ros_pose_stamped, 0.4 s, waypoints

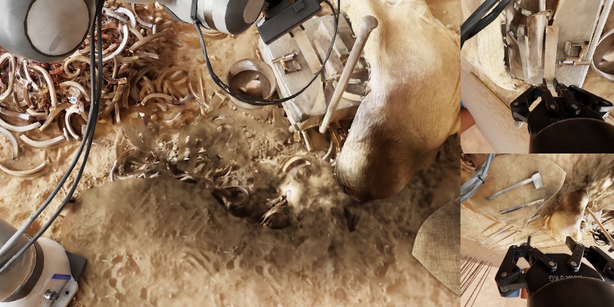R 356 -439 394, 50 0 -87, -1 100 -1, 88. L 685 60 88, 29 -38 -88, -56 67 -48, 23. Camera 3 0 907, 38 11 -92, 33 -94 2
right_pose: {position: {x: 0.3564, y: -0.4387, z: 0.3940}, orientation: {x: -0.003, y: 0.967, z: -0.002, w: 0.256}}
right_gripper: {position: 0.0876}
left_pose: {position: {x: 0.6852, y: 0.0600, z: 0.0878}, orientation: {x: -0.328, y: 0.911, z: -0.238, w: 0.074}}
left_gripper: {position: 0.0230}

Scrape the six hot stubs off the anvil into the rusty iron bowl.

left_pose: {position: {x: 0.6857, y: 0.0577, z: 0.0751}, orientation: {x: -0.326, y: 0.912, z: -0.239, w: 0.071}}
left_gripper: {position: 0.0000}
